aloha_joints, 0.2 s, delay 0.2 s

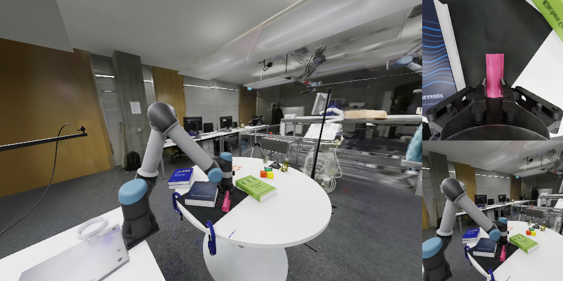R joints -215 -68 120 -142 -90 -65, 484 -178 46, 0 0 -100, 50 -87 0, 27. Camera -93 -663 590, 67 71 -20, 72 -69 -5
[-3.756, -1.189, 2.101, -2.482, -1.571, -1.133, 0.32]

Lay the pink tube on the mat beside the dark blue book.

[-3.756, -1.174, 2.103, -2.495, -1.571, -1.133, 0.00]
